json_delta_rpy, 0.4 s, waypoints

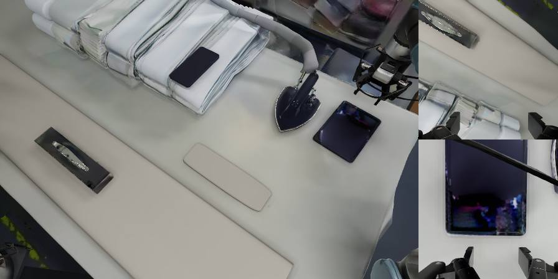R 586 -492 48, 1 0 -100, 63 78 0, 62. L 380 582 430, 49 1 -87, -1 100 1, 88. Camera 20 -53 686, 51 7 -85, 7 -100 -4

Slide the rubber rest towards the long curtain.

{"right": {"position": {"x": -3.9, "y": -15.7, "z": -17.4}, "rotation": {"roll": 0.0, "pitch": 0.2, "yaw": -0.1}}}
